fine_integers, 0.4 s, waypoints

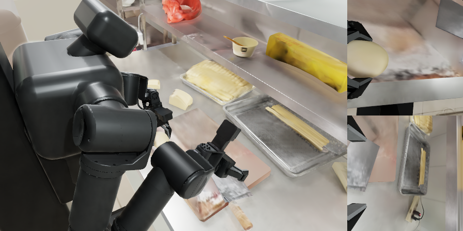R 356 -216 192, 79 15 -59, 17 -99 -1, 107. L 249 110 56, 3 -34 -94, -100 -8 0, 71. Camera -68 -596 818, 37 68 -63, 88 -47 0
35570,-21561,19233,-27137,-2241,-13779,10660,24880,10960,5634,21228,-19560,3712,7054

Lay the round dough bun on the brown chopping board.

35570,-21561,19233,-27137,-2241,-13779,10660,24723,10502,4732,21234,-19462,3748,9856
